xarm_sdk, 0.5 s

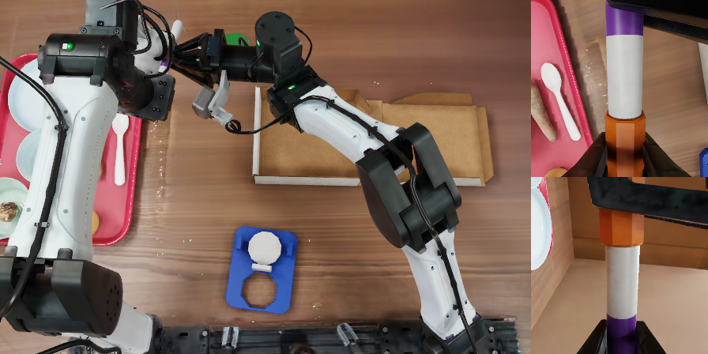R 452 191 233, 12 99 -3, -6 3 100, 15. L 379 218 228, 27 -7 -96, -26 -97 0, 18. Camera 45 44 905, 29 0 -96, -2 -100 -1
right.set_servo_cartesian([451.8, 190.9, 232.7, 91.5, 3.8, 173.4])
right.set_gripper_position(135)
left.set_servo_cartesian([379.0, 218.0, 227.9, -179.9, -16.2, -15.2])
left.set_gripper_position(165)

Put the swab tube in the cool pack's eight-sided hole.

right.set_servo_cartesian([449.5, 177.6, 231.8, 91.5, 3.9, 173.0])
right.set_gripper_position(364)
left.set_gripper_position(0)
